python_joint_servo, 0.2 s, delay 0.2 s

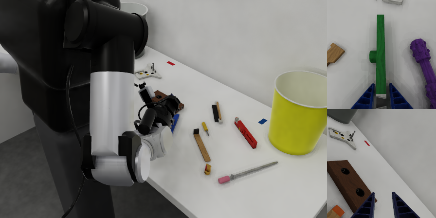R joints 18 -29 32 -106 8 -15 -111, 315 -70 123, 79 60 -12, 54 -59 60, 25. L joints 35 28 -15 -117 -14 22 53, 255 283 16, 76 -1 -64, -2 -100 0, 22. Camera -364 -746 822, 54 56 -62, 72 -70 -1
right.servo_j([0.316, -0.504, 0.550, -1.843, 0.147, -0.263, -1.935])
right.gripper.move(0.025)
left.servo_j([0.607, 0.488, -0.266, -2.042, -0.253, 0.388, 0.923])
left.gripper.move(0.022)

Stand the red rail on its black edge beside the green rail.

right.servo_j([0.162, -0.738, 0.540, -2.089, -0.269, 0.270, -1.488])
left.servo_j([0.705, 0.555, -0.235, -2.167, -0.147, 0.421, 0.856])
left.gripper.move(0.023)
